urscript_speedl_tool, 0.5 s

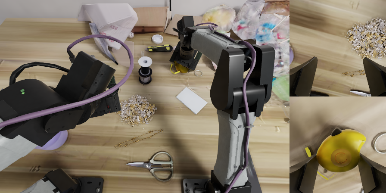R 195 530 467, 25 88 41, 87 -1 -50, 70. L -145 396 189, -14 77 62, 98 0 21, 87. Camera 554, 0 88 48, 100 0 0

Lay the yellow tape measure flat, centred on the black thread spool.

speedl(in_tool([0.052, -0.040, -0.207, 0.20, 0.09, -0.23]), a=5) # right
rq_move(101) # right
speedl(in_tool([0.000, 0.001, 0.001, 0.00, 0.00, 0.00]), a=5) # left
rq_move(0) # left
